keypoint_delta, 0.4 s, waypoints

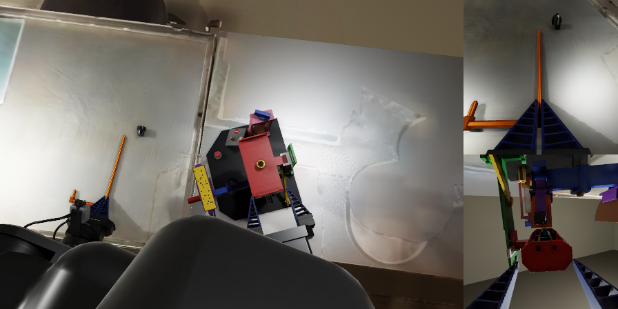R 86 769 99, -23 25 94, -97 0 -24, 79. L -361 992 120, 15 52 84, 98 3 -19, 8. Camera 973, 0 97 25, 100 0 0

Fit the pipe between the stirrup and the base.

R546501475484508498496509491 L499459515502506494518505494
